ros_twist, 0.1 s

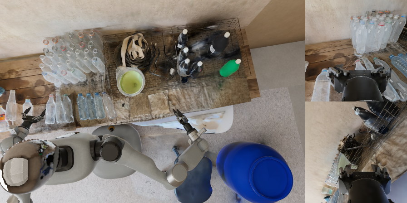R 181 -609 117, 88 42 -20, 2 -47 -88, 69. L 308 342 147, 80 -22 -56, -27 -96 -1, 102. Camera 68 -435 1415, 15 -1 -99, -12 -99 0

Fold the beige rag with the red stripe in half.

finished: true
